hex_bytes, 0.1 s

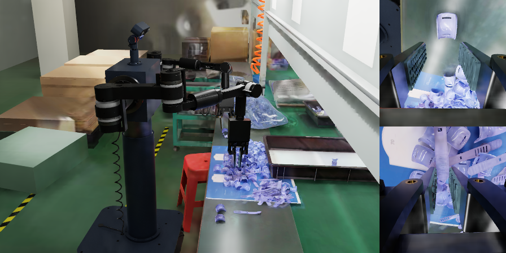R 212 769 1621, -2 100 -7, 100 3 9, 14. L 209 789 2159, 1 92 -39, 98 7 20, 40. Base. Camera 856, 0 34 94, 100 0 0

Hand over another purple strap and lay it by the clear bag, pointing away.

9307747977C7796755E0080080080080080080086F800800805
